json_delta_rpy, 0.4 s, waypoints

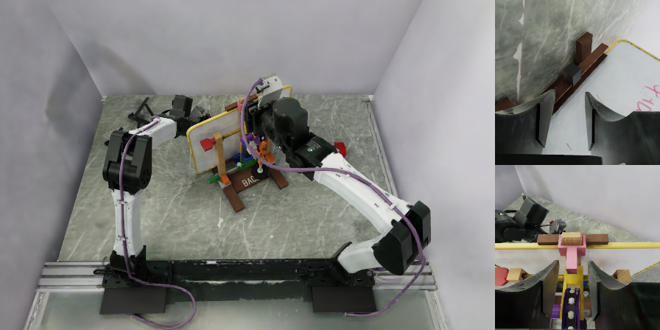R 365 -32 339, 85 49 -18, 50 -87 0, 37. L 449 58 75, 24 -76 -61, 32 -53 79, 39. Camera -180 -11 963, 51 -2 -86, -1 -100 1

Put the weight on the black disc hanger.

{"right": {"position": {"x": -37.4, "y": -38.8, "z": 21.3}, "rotation": {"roll": 2.9, "pitch": 2.4, "yaw": -1.8}, "grip": 0.53}, "left": {"rotation": {"roll": -0.1, "pitch": -0.1, "yaw": 0.0}, "grip": 0.46}}
